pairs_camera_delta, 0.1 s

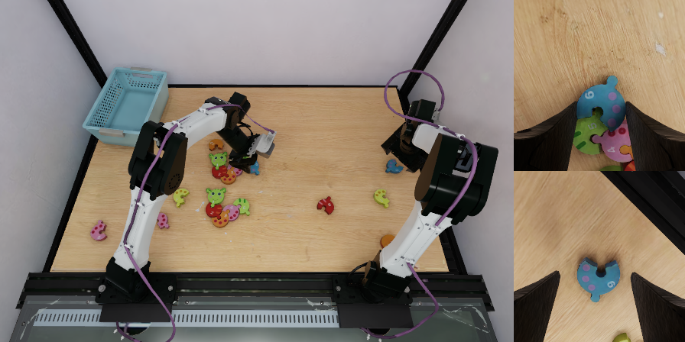R 466 -39 962, 40 13 91, 62 69 -37, 76. L -15 -22 955, 59 59 55, -39 80 -45, 50. Camera 849, 0 -50 -86

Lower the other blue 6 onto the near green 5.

R: position x=-3 y=+15 z=+13 rotation rx=-1.9 ry=-0.7 rz=+0.4 grip=-1 | L: position x=-3 y=+1 z=+3 rotation rx=-1.0 ry=-0.1 rz=+0.4 grip=-12
